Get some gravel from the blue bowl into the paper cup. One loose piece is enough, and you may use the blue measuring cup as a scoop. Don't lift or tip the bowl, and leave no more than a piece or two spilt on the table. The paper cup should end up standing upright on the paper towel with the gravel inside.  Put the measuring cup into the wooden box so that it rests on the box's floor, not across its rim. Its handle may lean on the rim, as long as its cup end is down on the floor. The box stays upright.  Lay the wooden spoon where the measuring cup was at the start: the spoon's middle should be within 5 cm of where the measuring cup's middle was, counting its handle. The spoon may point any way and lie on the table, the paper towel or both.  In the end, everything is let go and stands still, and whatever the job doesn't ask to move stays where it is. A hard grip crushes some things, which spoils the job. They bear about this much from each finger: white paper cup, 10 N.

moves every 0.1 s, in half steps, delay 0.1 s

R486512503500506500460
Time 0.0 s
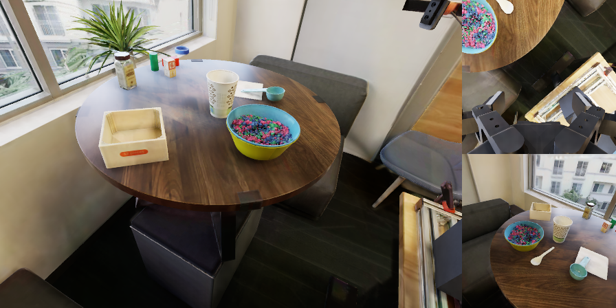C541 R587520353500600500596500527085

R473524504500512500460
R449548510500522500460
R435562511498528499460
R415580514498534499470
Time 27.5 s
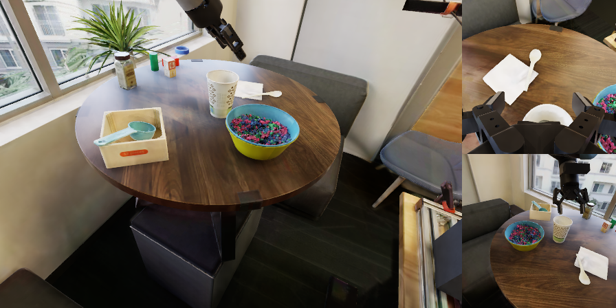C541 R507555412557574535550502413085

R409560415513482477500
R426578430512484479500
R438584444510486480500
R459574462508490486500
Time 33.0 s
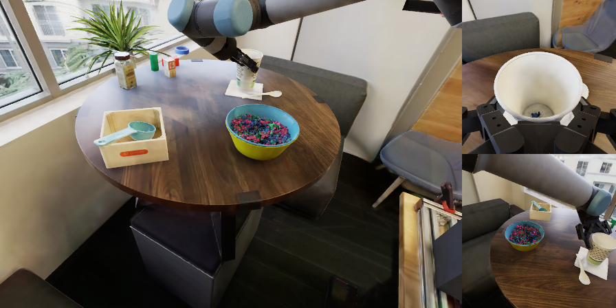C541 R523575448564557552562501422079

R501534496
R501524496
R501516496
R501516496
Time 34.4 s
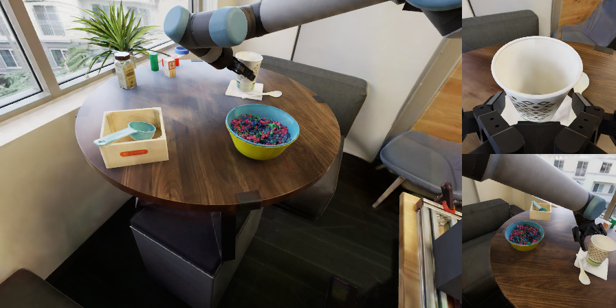C541 R520580445564557551562500422084

R445468459
R443456454
R450452459
R459460467
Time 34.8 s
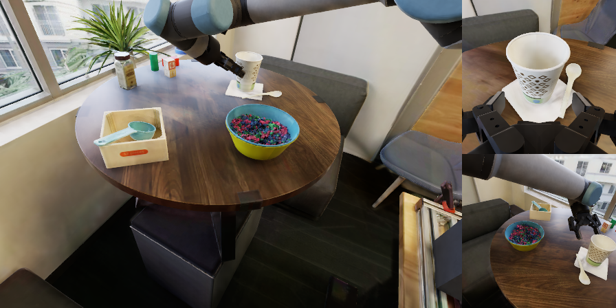C541 R511575439564557551562500422085

R477478482
R488490491
R498500499
hold
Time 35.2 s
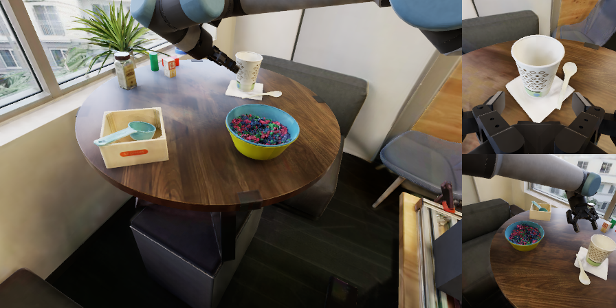C541 R506571435564557551562500422085

hold
hold
hold
hold
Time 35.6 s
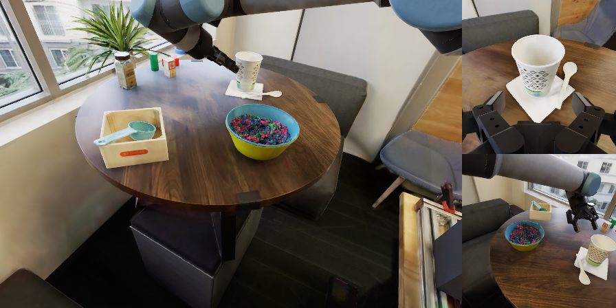C541 R506571435564558551562500422085

hold
hold
hold
hold
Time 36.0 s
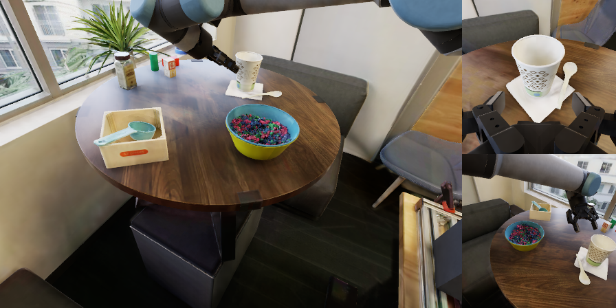C541 R506571435564558551562500422085

hold
hold
hold
hold
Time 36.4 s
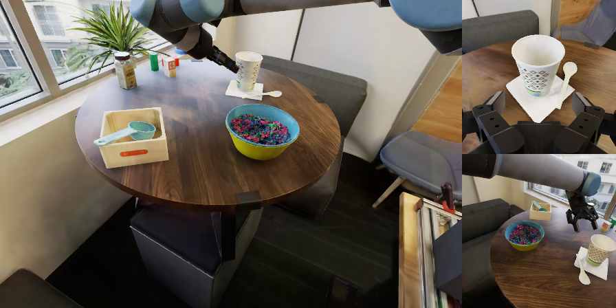C541 R506571435564558551562500422085

done
